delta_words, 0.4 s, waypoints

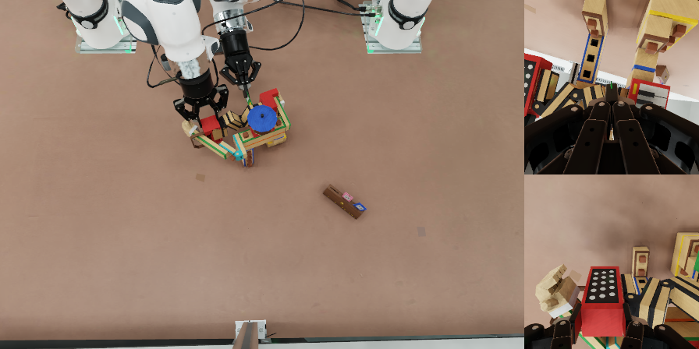R -130 842 436, 10 97 -24, 93 -1 36, 45. L -33 902 556, 22 49 -84, 90 22 37, 1. Camera 1050, 1 95 32, 100 -2 0

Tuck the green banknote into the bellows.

R close 41 L right 7 down 3 near 20 tipaway 0 close 1
